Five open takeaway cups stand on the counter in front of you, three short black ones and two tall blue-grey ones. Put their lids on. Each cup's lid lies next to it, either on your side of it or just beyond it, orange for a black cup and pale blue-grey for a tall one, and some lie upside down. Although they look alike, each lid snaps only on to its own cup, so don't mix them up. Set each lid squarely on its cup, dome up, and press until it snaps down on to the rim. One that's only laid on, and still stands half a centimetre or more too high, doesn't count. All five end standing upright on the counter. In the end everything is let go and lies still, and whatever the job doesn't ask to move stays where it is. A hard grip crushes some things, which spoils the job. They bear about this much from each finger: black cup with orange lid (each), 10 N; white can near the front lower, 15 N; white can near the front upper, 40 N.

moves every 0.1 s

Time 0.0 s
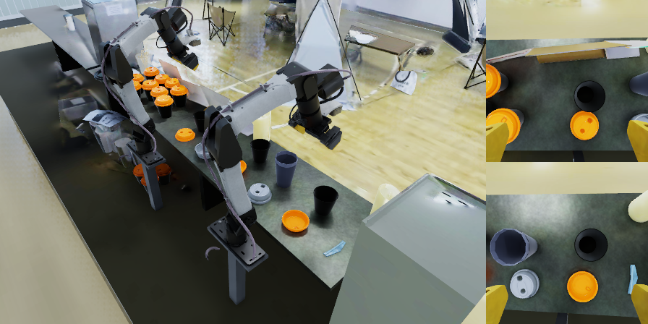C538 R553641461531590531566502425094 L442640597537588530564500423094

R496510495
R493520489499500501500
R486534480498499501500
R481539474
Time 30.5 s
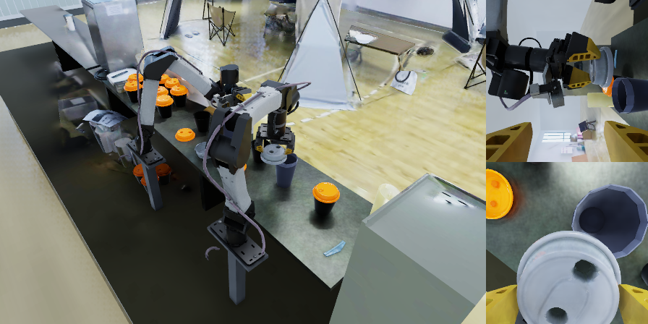C538 R526668483501598522599502484072 L504652522536500407499600500056

R540491521502507499500
R531492516502505499500
R518490510503502498500
R510490507503500498500
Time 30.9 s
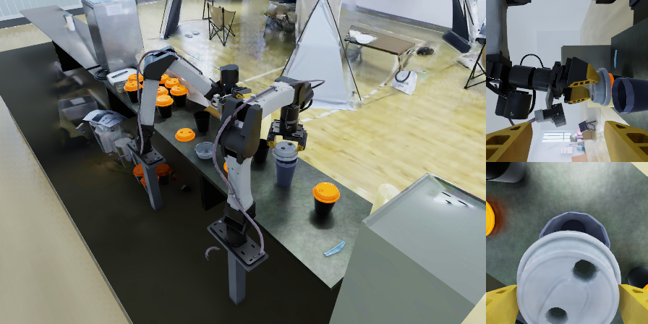C538 R535668488502598521597503478072 L504652522536500407499600500056

R505490504503499498500
R505491503503499498500
R504492502503499498500
R504492502503499498500
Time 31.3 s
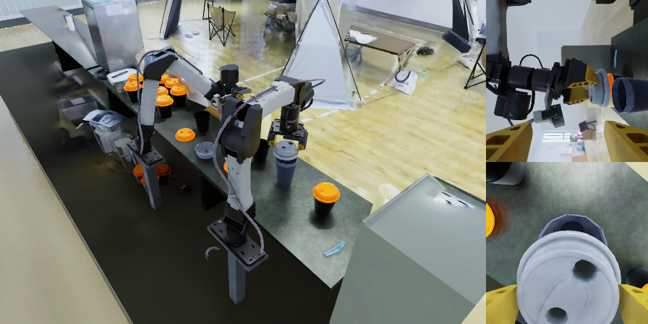C538 R535667488503598521598502478072 L504652522536500407499600500056

R503493502
R502494502
R501496501
R500498501
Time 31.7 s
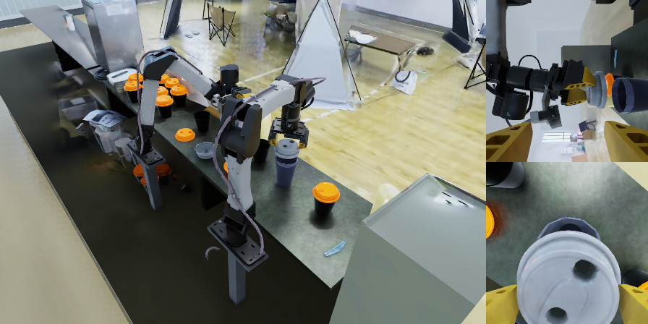C538 R536666488503597523598501479072 L504652522536500407499600500056

hold
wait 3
R501506506
R503513513
R502522510
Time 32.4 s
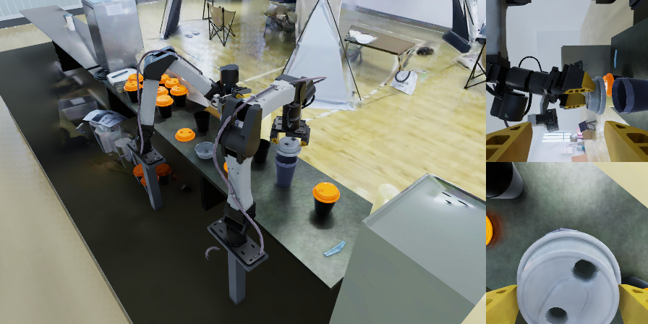C538 R538666492507596527598499479072 L504652522536500407499600500056

R498532503496501503500
R494530497494501504500
R493524495494501504500
R494517497495501504500
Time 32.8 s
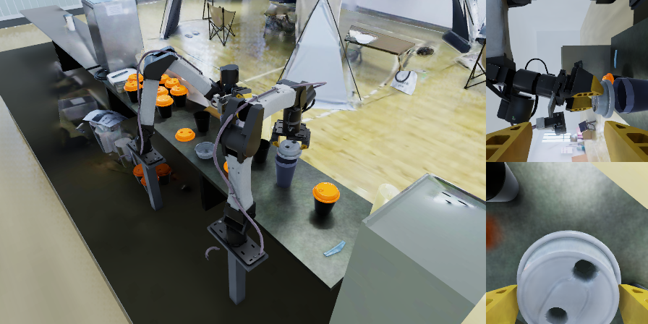C538 R539670492506596527598499479072 L504652522536500407499600500056

R494515497495501503500
R494515497495501503500
R494515497495501503500
R495513497496501503500
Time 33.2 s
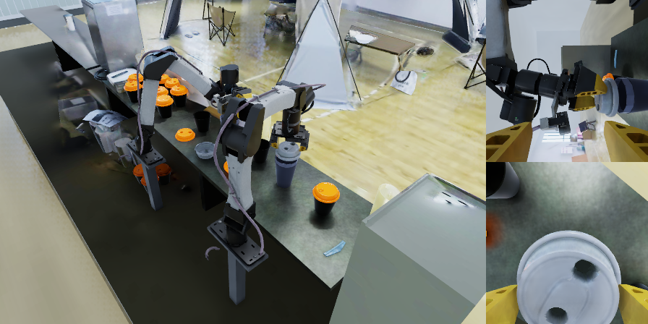C538 R538672492505597525598501479072 L504652522536500407499600500056

R498508497497501502500
R499504498
R500502499
hold
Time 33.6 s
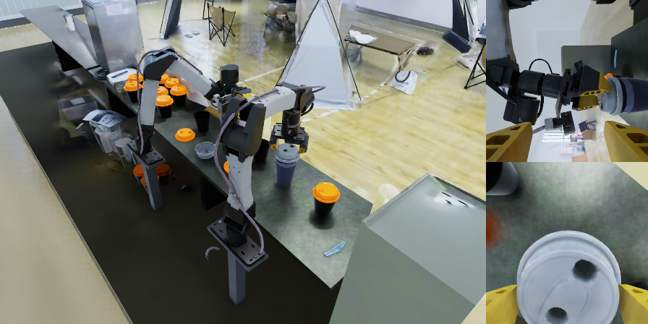C538 R537673492504597524598502478072 L504652522536500407499600500056

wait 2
R500504499
R500507499
R500511500
R501511501
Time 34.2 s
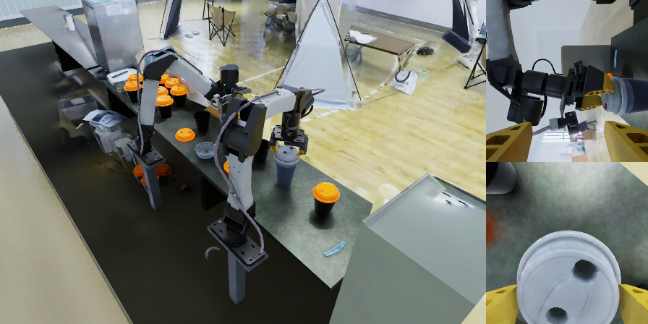C538 R537676492503597523598502478072 L504652522536500407499600500056

R499517497
R500519497499500500500
R498522493497500501500
R497524491495500502500
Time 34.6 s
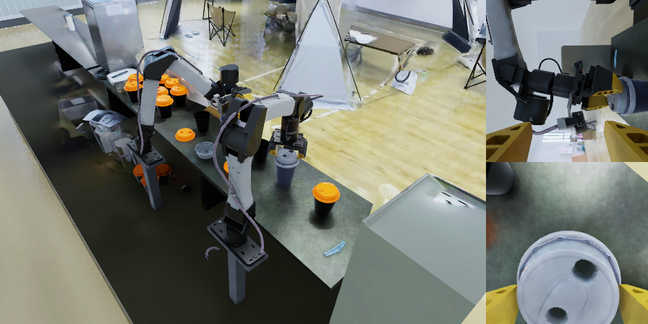C538 R537679492504597526598502478072 L504652522536500407499600500056

R497525490494500503500
R497528489492500503500
R497527489492500504500
R497527488492500504500
